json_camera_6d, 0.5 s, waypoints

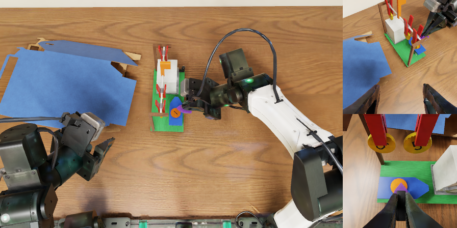R 45 -24 812, -75 20 63, 2 -95 33, 10. L -155 49 631, 44 -41 80, 83 53 -19, 50. Camera 883, 0 -32 -95
{"right": {"position": [0.045, -0.024, 0.812], "rotation": [-0.664, -0.258, -0.702, 0.022, -0.945, 0.326], "gripper": 0.010}, "left": {"position": [-0.155, 0.049, 0.631], "rotation": [0.346, -0.739, -0.577, 0.826, 0.532, -0.186], "gripper": 0.050}}

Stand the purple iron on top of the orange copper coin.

{"right": {"position": [0.043, -0.021, 0.814], "rotation": [-0.672, -0.264, -0.692, 0.033, -0.944, 0.328], "gripper": 0.004}, "left": {"position": [-0.155, 0.048, 0.631], "rotation": [0.346, -0.740, -0.577, 0.826, 0.531, -0.186], "gripper": 0.050}}
